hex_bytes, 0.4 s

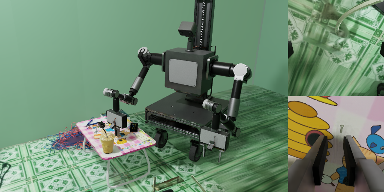R -181 844 1550, -1 100 0, -75 -1 66, 15. L 376 811 1230, -2 100 -4, -80 0 60, 82. Base. Camera 882, 0 34 94, 100 0 0

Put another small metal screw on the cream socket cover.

81D81881B80380481AD38800800800800800800009800800800
